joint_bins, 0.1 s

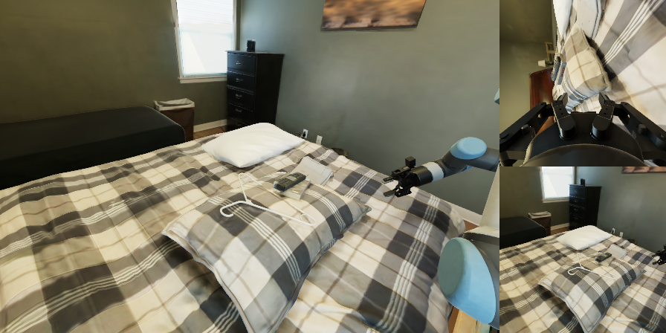R joints -256 -46 89 -82 -46 -61, 420 -413 200, 53 72 -45, -27 -36 -89, 66. Camera 260 488 685, 65 -57 -51, -64 -77 5

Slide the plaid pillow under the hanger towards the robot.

128 128 128 128 128 128 198
